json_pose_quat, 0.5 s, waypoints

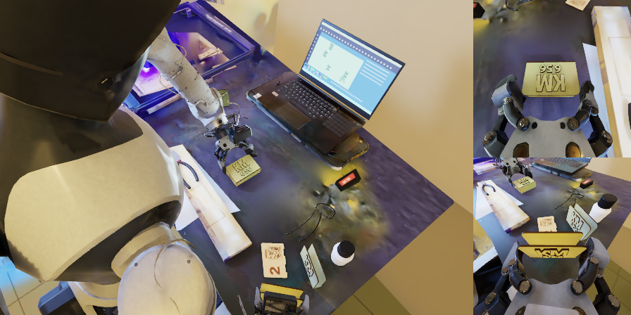R 210 -302 88, 71 63 -31, 66 -75 0, 113. L 395 82 31, -5 -85 -53, -100 6 0, 111. Camera 6 -379 915, 37 46 -81, 78 -63 0
{"right": {"position": [0.210, -0.302, 0.088], "rotation": [0.208, -0.757, -0.288, -0.549], "gripper": 0.113}, "left": {"position": [0.395, 0.082, 0.031], "rotation": [0.352, 0.598, -0.639, 0.333], "gripper": 0.111}}

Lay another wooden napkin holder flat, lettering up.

{"right": {"rotation": [0.208, -0.757, -0.288, -0.548], "gripper": 0.098}, "left": {"position": [0.401, 0.096, 0.064], "rotation": [0.327, 0.598, -0.662, 0.311], "gripper": 0.120}}
